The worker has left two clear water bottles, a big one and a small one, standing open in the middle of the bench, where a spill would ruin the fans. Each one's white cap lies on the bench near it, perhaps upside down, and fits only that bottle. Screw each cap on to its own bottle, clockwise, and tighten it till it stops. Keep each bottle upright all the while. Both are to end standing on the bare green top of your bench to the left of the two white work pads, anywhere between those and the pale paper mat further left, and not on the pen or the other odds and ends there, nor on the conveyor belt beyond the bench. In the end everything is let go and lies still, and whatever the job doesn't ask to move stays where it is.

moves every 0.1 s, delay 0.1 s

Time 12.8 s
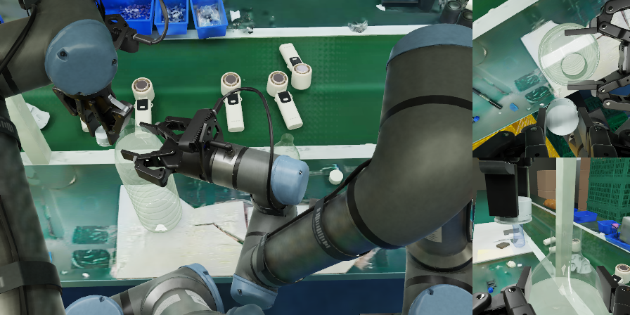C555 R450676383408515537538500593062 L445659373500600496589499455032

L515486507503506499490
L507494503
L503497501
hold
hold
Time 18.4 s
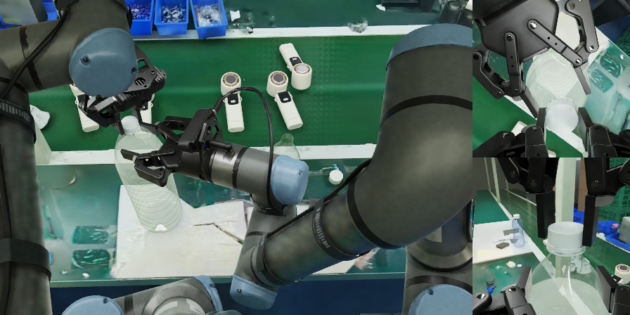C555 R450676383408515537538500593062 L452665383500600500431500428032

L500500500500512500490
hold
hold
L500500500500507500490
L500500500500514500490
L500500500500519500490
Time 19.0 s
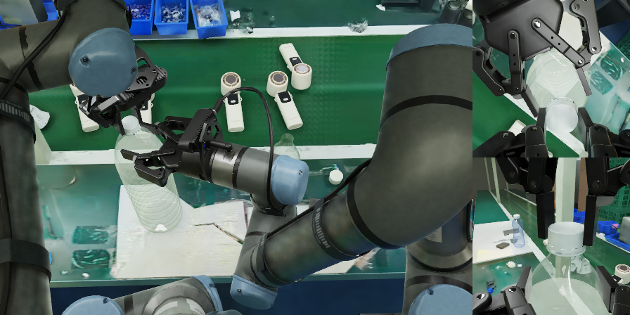C555 R450676383408515537538500593062 L452665383500600500426500433032

L500500500500519500490
L500500500500512500490
L500500499500506500490
R500502500500500500526
R500502500500500500526
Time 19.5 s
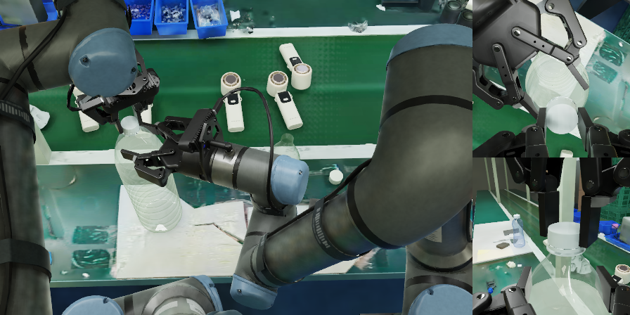C555 R450676383408515537538500593062 L452665383500600500414500448032

R501502500500500500526
R501501499500500499519
R508499497500500500506 L500496500
R513496494 L500492500
R524495490 L499487500
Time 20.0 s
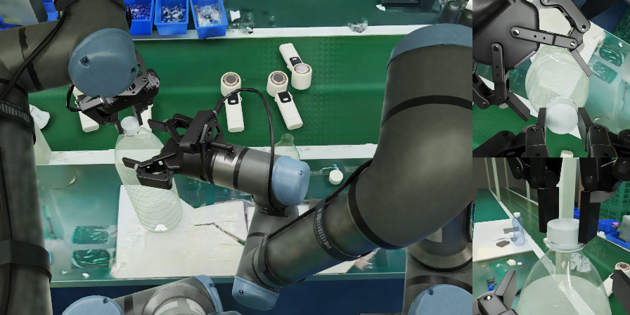C555 R451677382408515537538500593088 L452665382500600500414500449032

R529494486 L499485501
R532494485 L499487502
R530493486 L500490502
R523494490 L500494502
R517495492 L500496501
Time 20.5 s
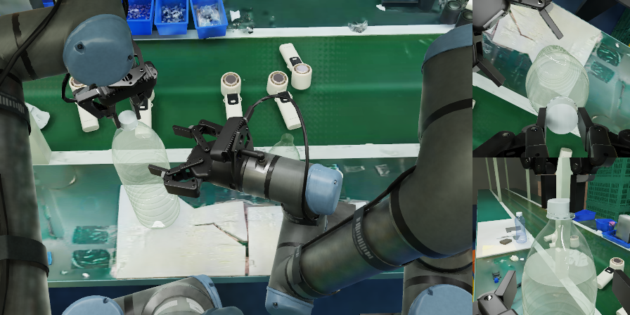C555 R464675377408515537538500593088 L452661382500600500414500449032

R508497496 L500497501
R504498498 L500497501
L500498501
hold
hold
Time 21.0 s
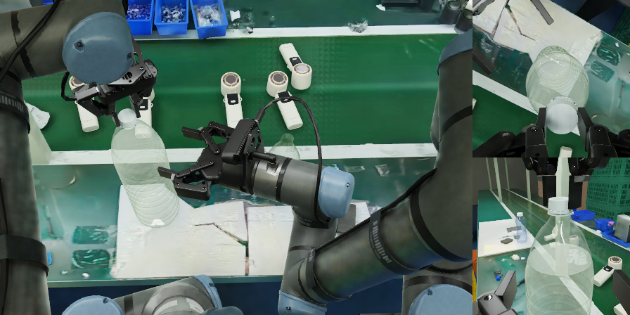C555 R467674376408515537538500593088 L452660382500600500414500449032

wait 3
R505502501498501499470 L497500501
R511503503496501497470 L494500502
R523505505493503495472 L486500504
R532505507492503493489 L479500506
R545507509489505492500 L470500508
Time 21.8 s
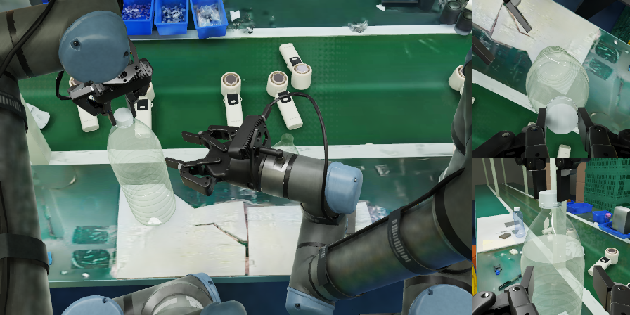C555 R472675377410521538540503592058 L449660383500600500414500449032

R553507511487506490500 L465500510
R563509512485508489500 L455500512
R568509512485509488500 L447500514
R571513513484510488500 L443500515
R570516512484511487500 L445501515
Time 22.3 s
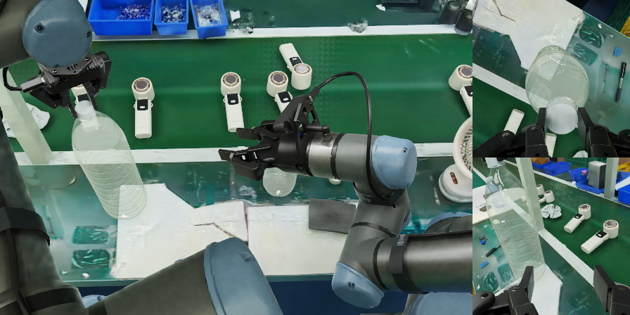C555 R498679383420544541551514585058 L430660387500600500414500449032

R566520512485511487500 L450502514
R561522511486511487500 L453504513
R557527511485512487500 L462505510
R556530511483513486500 L469507508
R555537513481514484500 L479509505
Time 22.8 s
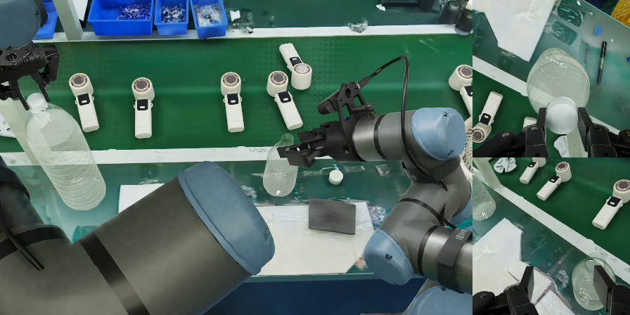C555 R526689389440569541569519570058 L409661392500600500414500449032

R555543514479514482500 L484511504
R551552516477515480500 L492511502
R548555517476515480500 L497512501
R539557520476515480500 L500510500
R533556520477514481500 L500509500
